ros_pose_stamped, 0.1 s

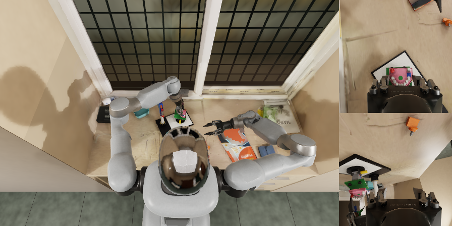R 390 -186 157, -6 91 -40, -97 4 22, 63. L 544 -44 129, -5 -26 -96, -98 18 0, 55. Camera -151 26 1309, 50 2 -86, 0 -100 -2
right_pose: {position: {x: 0.3901, y: -0.1862, z: 0.1565}, orientation: {x: -0.535, y: 0.644, z: 0.442, w: 0.322}}
right_gripper: {position: 0.0632}
left_pose: {position: {x: 0.5440, y: -0.0439, z: 0.1289}, orientation: {x: 0.636, y: -0.760, z: 0.085, w: 0.102}}
left_gripper: {position: 0.0550}

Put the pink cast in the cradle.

right_pose: {position: {x: 0.3900, y: -0.1860, z: 0.1564}, orientation: {x: -0.535, y: 0.644, z: 0.442, w: 0.322}}
right_gripper: {position: 0.0634}
left_pose: {position: {x: 0.5455, y: -0.0414, z: 0.1265}, orientation: {x: 0.637, y: -0.759, z: 0.085, w: 0.100}}
left_gripper: {position: 0.0142}
